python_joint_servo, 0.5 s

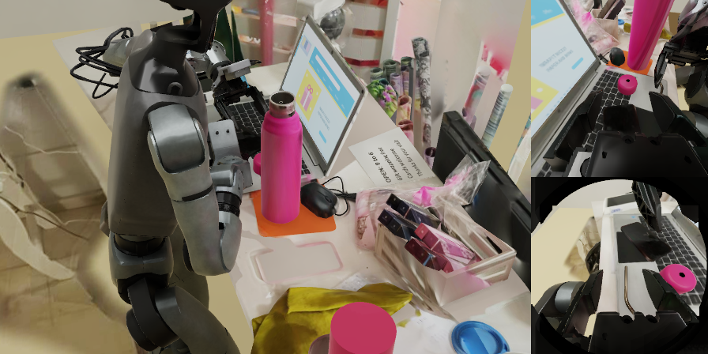R joints -26 -17 62 -32 1 44 30, 90 121 58, -6 87 -49, 100 6 -1, 57. L joints 24 57 22 -9 -36 -7 -74, 164 200 95, 34 -83 -44, -92 -38 1, 66. Camera -25 -949 917, 15 75 -64, 98 -19 0
right.servo_j([-0.453, -0.302, 1.081, -0.564, 0.019, 0.771, 0.516])
right.gripper.move(0.057)
left.servo_j([0.410, 0.991, 0.391, -0.152, -0.632, -0.115, -1.287])
left.gripper.move(0.066)

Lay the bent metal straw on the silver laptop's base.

right.servo_j([-0.457, -0.298, 1.081, -0.567, 0.024, 0.768, 0.516])
left.gripper.move(0.068)
